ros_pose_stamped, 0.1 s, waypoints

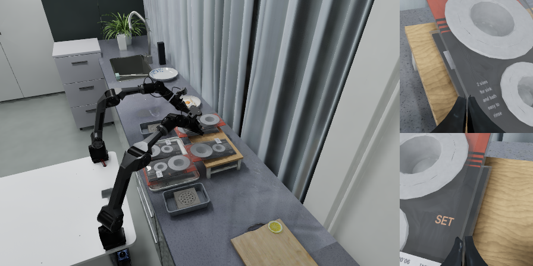R 527 15 170, 73 32 -60, 30 -94 -13, 0. L 530 188 167, 64 -46 -62, -39 -88 26, 0. Camera 84 -1063 977, 31 75 -59, 92 -38 0
right_pose: {position: {x: 0.5270, y: 0.0155, z: 0.1700}, orientation: {x: -0.888, y: -0.107, z: -0.429, w: 0.127}}
right_gripper: {position: 0.0000}
left_pose: {position: {x: 0.5296, y: 0.1876, z: 0.1669}, orientation: {x: 0.891, y: -0.130, z: 0.386, w: 0.202}}
left_gripper: {position: 0.0000}

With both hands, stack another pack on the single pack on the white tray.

right_pose: {position: {x: 0.5315, y: 0.0158, z: 0.1540}, orientation: {x: -0.887, y: -0.109, z: -0.430, w: 0.129}}
left_pose: {position: {x: 0.5352, y: 0.1853, z: 0.1509}, orientation: {x: 0.890, y: -0.130, z: 0.392, w: 0.193}}
